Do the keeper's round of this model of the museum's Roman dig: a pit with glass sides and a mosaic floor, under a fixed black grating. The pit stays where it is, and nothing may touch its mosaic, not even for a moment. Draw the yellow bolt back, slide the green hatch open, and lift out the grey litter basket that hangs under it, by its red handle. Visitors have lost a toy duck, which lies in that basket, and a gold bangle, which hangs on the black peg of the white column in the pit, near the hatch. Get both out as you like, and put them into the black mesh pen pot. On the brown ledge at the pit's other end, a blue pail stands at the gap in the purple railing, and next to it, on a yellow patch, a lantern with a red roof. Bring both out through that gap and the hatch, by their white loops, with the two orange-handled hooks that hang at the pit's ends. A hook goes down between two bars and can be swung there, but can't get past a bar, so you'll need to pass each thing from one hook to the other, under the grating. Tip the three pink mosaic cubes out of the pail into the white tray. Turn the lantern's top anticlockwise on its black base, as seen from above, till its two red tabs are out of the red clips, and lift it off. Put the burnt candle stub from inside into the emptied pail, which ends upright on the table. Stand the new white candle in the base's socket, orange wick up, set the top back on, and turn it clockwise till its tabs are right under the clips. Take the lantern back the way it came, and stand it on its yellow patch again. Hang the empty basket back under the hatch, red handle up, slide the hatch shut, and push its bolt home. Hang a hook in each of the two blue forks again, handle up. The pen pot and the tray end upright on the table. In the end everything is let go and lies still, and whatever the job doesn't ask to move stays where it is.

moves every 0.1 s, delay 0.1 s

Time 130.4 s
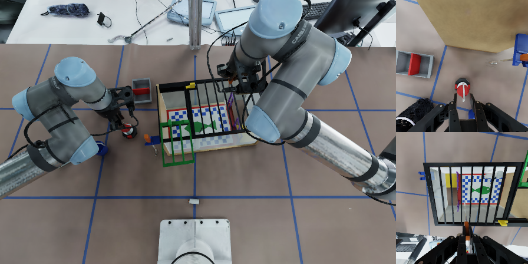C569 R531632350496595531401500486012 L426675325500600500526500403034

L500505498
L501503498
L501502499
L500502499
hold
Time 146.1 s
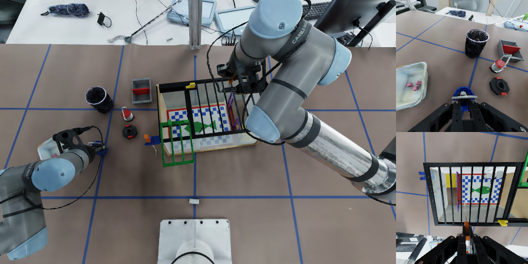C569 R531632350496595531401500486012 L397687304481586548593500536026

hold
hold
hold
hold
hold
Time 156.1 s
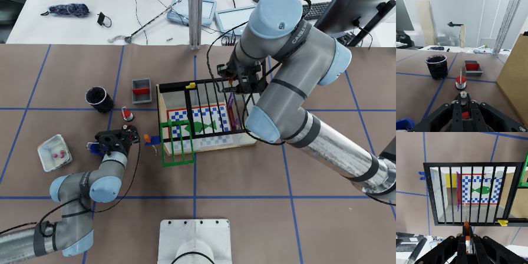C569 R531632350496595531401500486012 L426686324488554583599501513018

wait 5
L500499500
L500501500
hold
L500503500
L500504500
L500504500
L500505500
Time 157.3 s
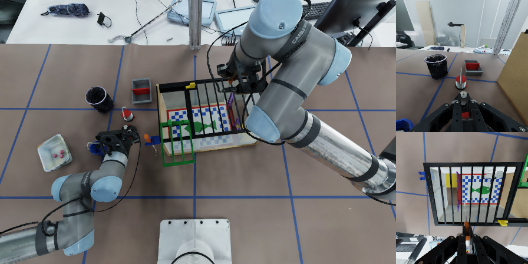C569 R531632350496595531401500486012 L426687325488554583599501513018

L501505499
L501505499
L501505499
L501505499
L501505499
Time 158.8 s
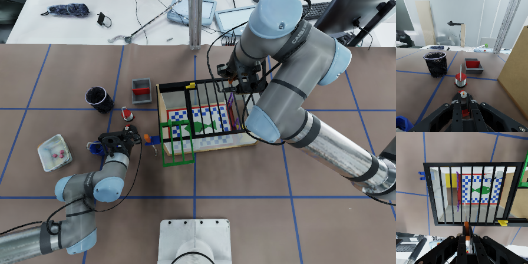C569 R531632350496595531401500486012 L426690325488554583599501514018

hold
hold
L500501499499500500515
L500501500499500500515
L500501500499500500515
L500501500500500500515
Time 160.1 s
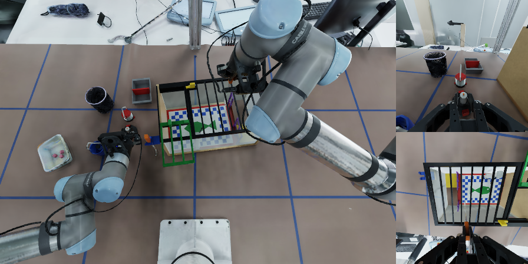C569 R531632350496595531401500486012 L427687324489555583599501513033

L500453496480500497500
L499457499468500496500
L498462506455499494500
L497466512447500492500
L495472523442500491500
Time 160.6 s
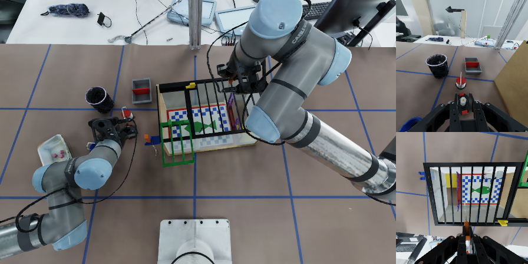C569 R531632350496595531401500486012 L426676324490577564599502514033

L493478533440500490500
L492483539444500490500
L491488543448499491500
L494489534462499493500
L497490524475499494500
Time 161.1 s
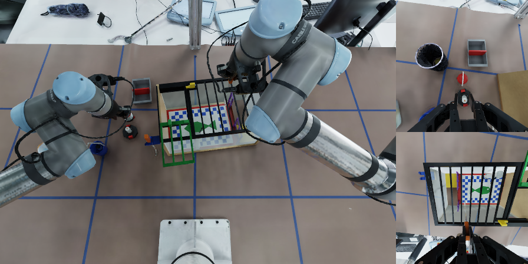C569 R531632350496595531401500486012 L423673333496599517599502513033

L499492514487499496500
L500495508493499498500
L500497504497500499500
L500498502
L500499501
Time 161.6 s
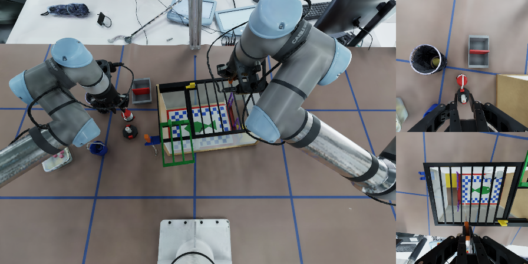C569 R531632350496595531401500486012 L423671337500600500599500514033

L499499501
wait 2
L498503511
L496507521
L496512523
L497515522
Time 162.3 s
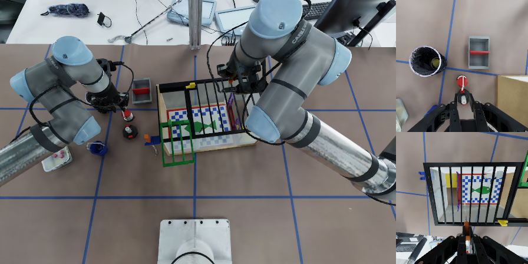C569 R531632350496595531401500486012 L422672340500600500599500513033

L498523515
L499530508
L500526504
L501521501
L501513500
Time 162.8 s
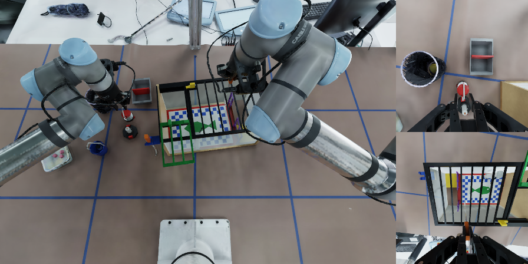C569 R531632350496595531401500486012 L422678344500600500599500514033

L501507499
L501504499
L501502499
hold
hold
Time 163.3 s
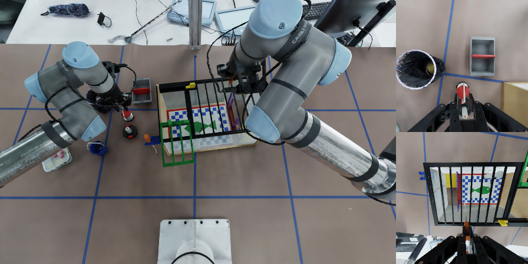C569 R531632350496595531401500486012 L422680344500600500599500513033

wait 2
L501501499500500500468
L500500499500500500468
L500500500500500500468
hold
L500500500500500500484
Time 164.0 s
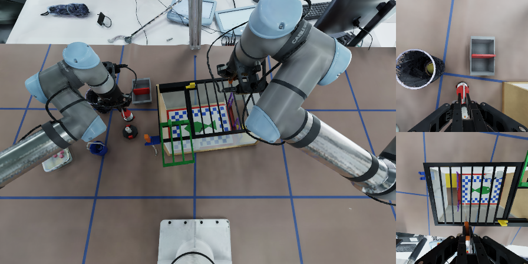C569 R531632350496595531401500486012 L422680344500600500599500513011

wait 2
L500487500
L500475500
L500456500
L500440501
L502443493500505500496
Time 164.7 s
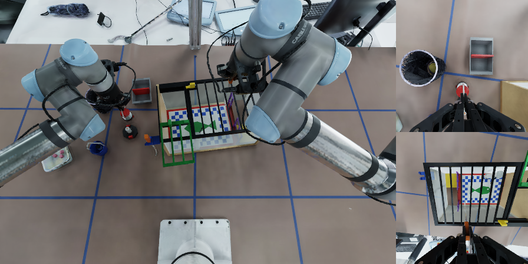C569 R531632350496595531401500486012 L422676343499600500599501513005

L504451485500510500496
L508467468500521500496
L511481453500531500496
L512491447500535500496
L513497445500535500496
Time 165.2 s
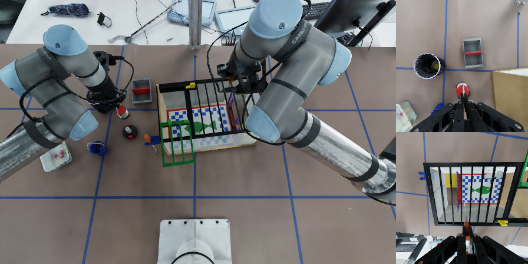C569 R531632350496595531401500486012 L424663337499600500600500499005

L509505459500526500496
L506513473500517500496
L503527485500509500496
L501539493500505500496
L500535497
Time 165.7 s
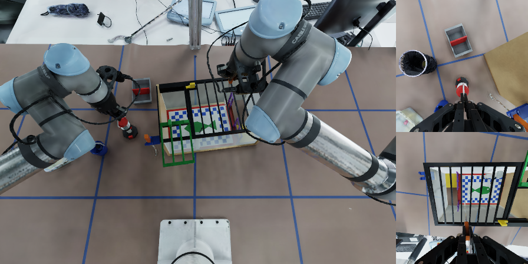C569 R531632350496595531401500486012 L427666326500600500597500474005

L499527499
L499516499
L499508500
L499504500
L499502500
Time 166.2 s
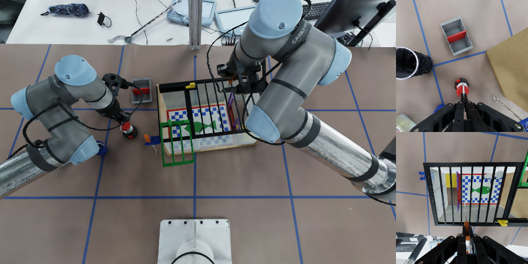C569 R531632350496595531401500486012 L427673325499600500596500472005

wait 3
L500501500
L500502500
L501502500
L501503500
L501503500
L501503500
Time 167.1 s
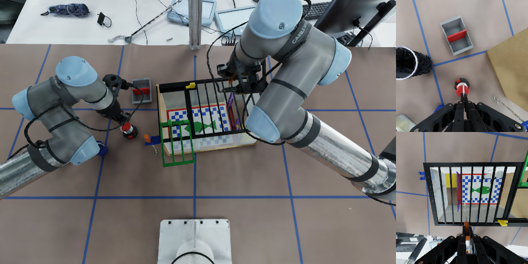C569 R531632350496595531401500486012 L427674325499600500596501472005

L501503500
L501503500
L501503500
L501503500
L500504500
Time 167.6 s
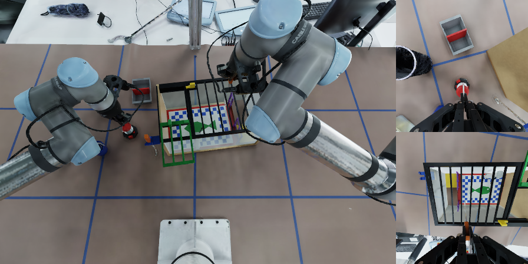C569 R531632350496595531401500486012 L427675325499600500596501472005

L500504500
L500504500
L500504500
L500503500
hold
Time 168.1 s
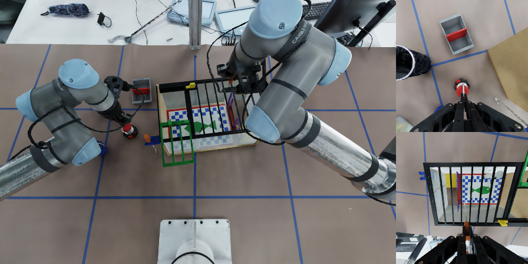C569 R531632350496595531401500486012 L427676325499600500596501472005

hold
hold
hold
hold
L501500500
L501501500
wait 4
L500501500500509500496
L500501500500518500496
L500501500500534500496
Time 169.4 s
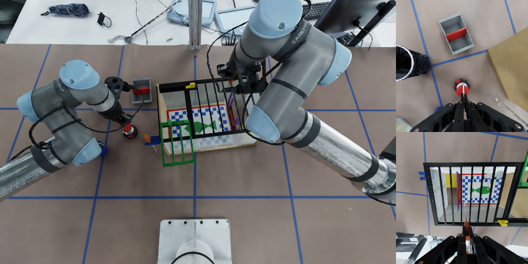C569 R531632350496595531401500486012 L427677325499600500595501469005

L500501500500546500496
L500501499500557500496
L500501499500563500496
L500500499499565500496
L499500499499565500496
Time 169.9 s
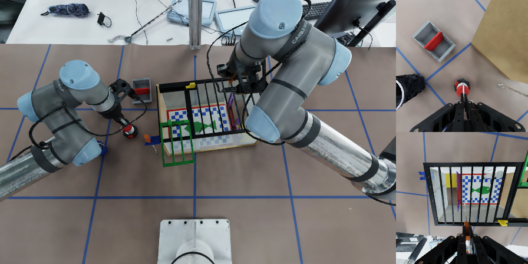C569 R531632350496595531401500486012 L427677325500600501571501430005

L499500499499559500496
L499500500500552500496
L499500500500537500496
L499500501500524500496
L499500501500513501496
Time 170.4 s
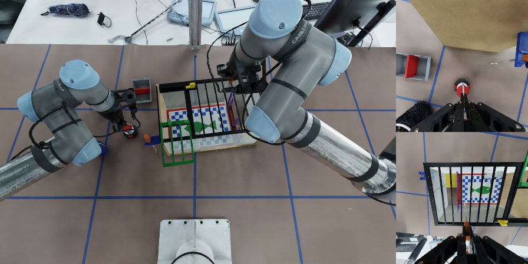C569 R531632350496595531401500486012 L427677325500600500518500402005

L499500500500506501496
hold
hold
hold
hold
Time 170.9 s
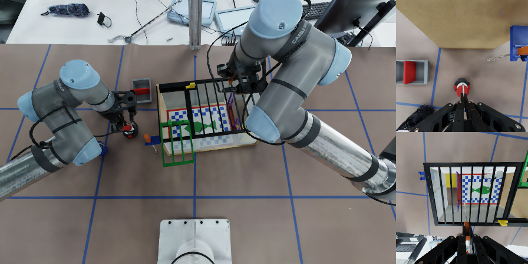C569 R531632350496595531401500486012 L427677325500600500513500401005

L499500500500500500518
L499500500500501500518
L499500500500501500518
L499500500500501500518
L500500500500500500505
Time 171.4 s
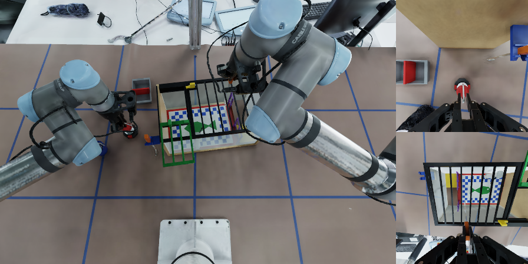C569 R531632350496595531401500486012 L427677325499600500513500401020

hold
hold
L500487500501493499500
L500474501501486499500
L500448501503473498500
L500425502504461497500
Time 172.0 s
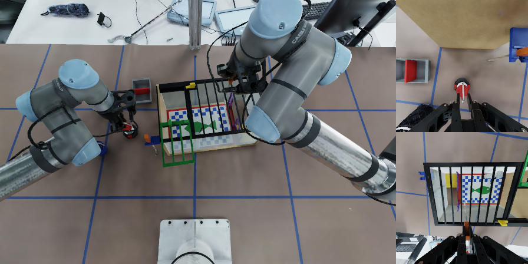C569 R531632350496595531401500486012 L427674325500600501520501402023

L503414499505452496500
L507410496506446496500
L517422488506443495500
L528435481506442495500
L542456471506440495500
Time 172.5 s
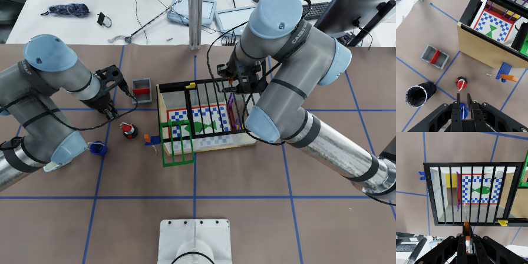C569 R531632350496595531401500486012 L429652324502600506562504421023

L555474462507438495500
L564487455507437495500
L570494451507436494500
L565497454506442495500
L559499458506448495500
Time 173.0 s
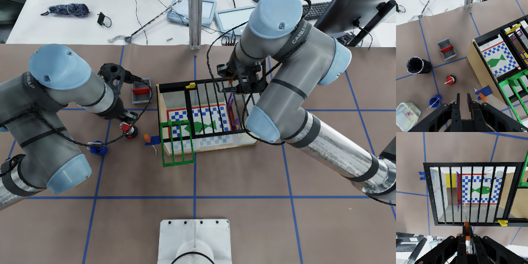C569 R531632350496595531401500486012 L447644312499599514598503481023

L543508469504462496500
L528516479503475497500
L516517488502486498500
L508516494501493499500
L504511498
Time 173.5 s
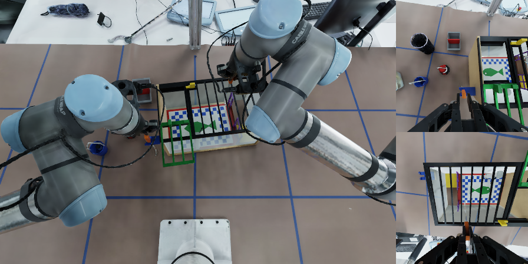C569 R531632350496595531401500486012 L457647304498598517599500513023

L501507499
L500504500
L500502500
hold
hold
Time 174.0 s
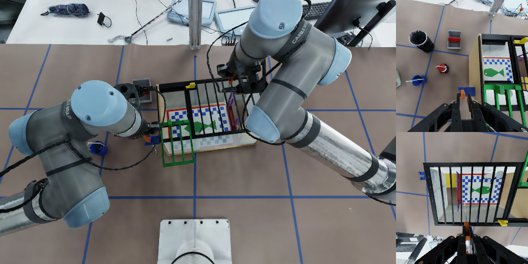C569 R531632350496595531401500486012 L457649304498598517599500514023

hold
L500509501
L499517501
L499526501
L499532501
L499527500
L499519500
L499511500
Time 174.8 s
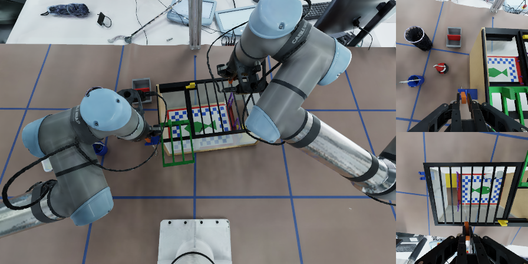C569 R531632350496595531401500486012 L457657304498598517599500514023

L499506500
L500503500
hold
hold
hold
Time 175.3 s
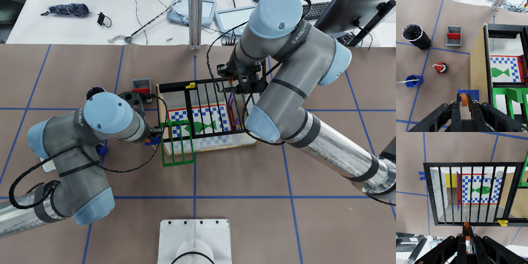C569 R531632350496595531401500486012 L457658304498598517599500514023

hold
hold
L500499500500500500478
L501499500500501500478
L501499500500501500478
hold
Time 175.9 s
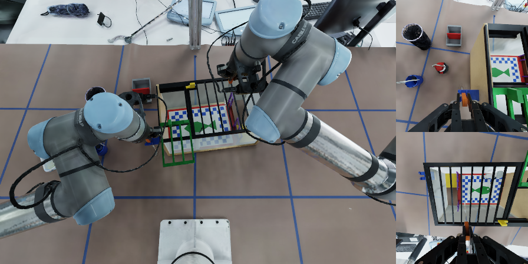C569 R531632350496595531401500486012 L457658304497598517599500514018

L501499500500500500488
L501499500500500500488
L500490500500500500488
L499482500
L485480498
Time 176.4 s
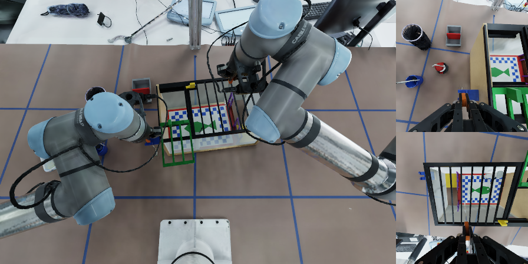C569 R531632350496595531401500486012 L457658304497598517599500514013

L470481497
L464479496
L462477495
L472461497
L482447498
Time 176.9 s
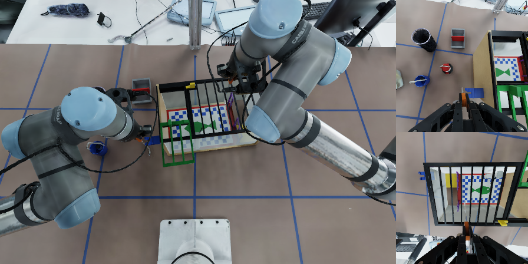C569 R531632350496595531401500486012 L449651303497598517599500514013

L489439499
L493435500
L496449500
L497465500
L498480500
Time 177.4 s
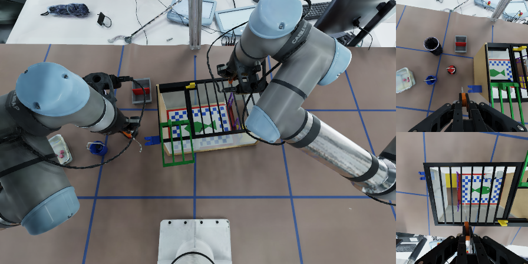C569 R531632350496595531401500486012 L446636303497598517599500514013

L499489500
L500494500
L500497500
hold
hold
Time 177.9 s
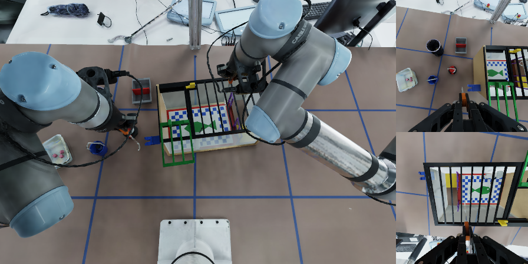C569 R531632350496595531401500486012 L446632303497598517599500514013

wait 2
L499502511
L497502520
L494504539
L492506554
L489507573
L486508588
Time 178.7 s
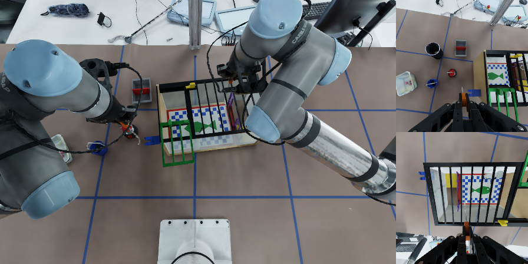C569 R531632350496595531401500486012 L445633312497598517599500514013

L484508587
L483508582
L479509566
L475510552
L467512532499499501490
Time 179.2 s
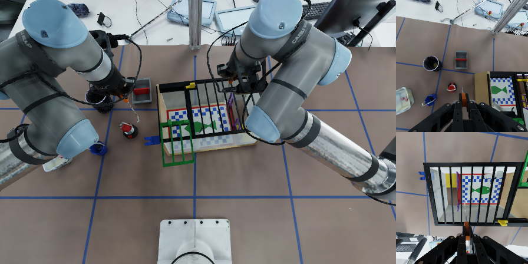C569 R531632350496595531401500486012 L440635334497598517599500514013

L461514516
L456516503
L454517496
L465513494
L476508495
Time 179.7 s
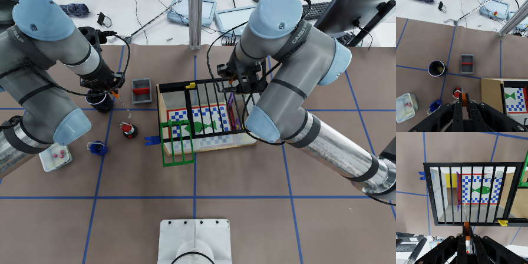C569 R531632350496595531401500486012 L428639339497599517599501515013

L486505497
L493503498
L496502499
L498501500
hold
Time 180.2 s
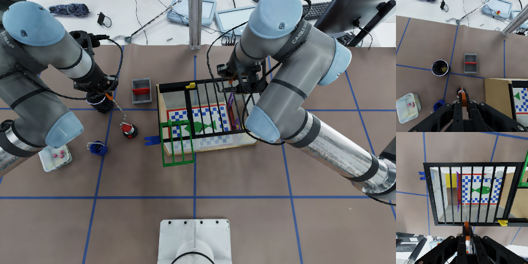C569 R531632350496595531401500486012 L425640338497599517599501515013

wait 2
L500501494
L501501488
L502501479
L504501471
L504500471
L504499473
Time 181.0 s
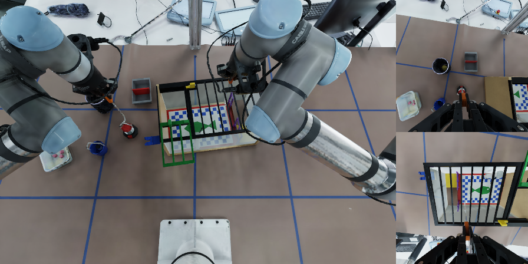C569 R531632350496595531401500486012 L425640335497599517599501515013

L503493481
L502488488
L501483493
L500480496
L501478498
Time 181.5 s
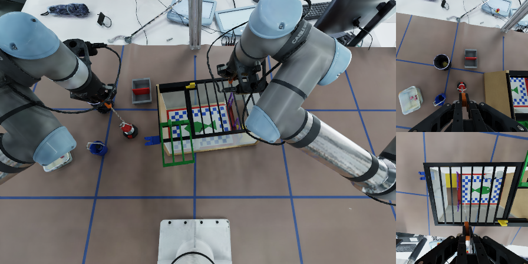C569 R531632350496595531401500486012 L426638329496599516599501515013

L500479499
L501484500
L501488500
L501493500
L501496500
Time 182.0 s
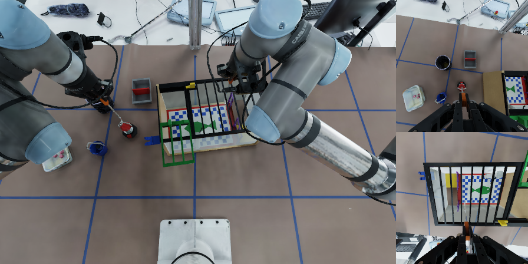C569 R531632350496595531401500486012 L426632329496599516599501515013

L500497500
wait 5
L501493500
L501487500499500500490
L501475501
L500465501
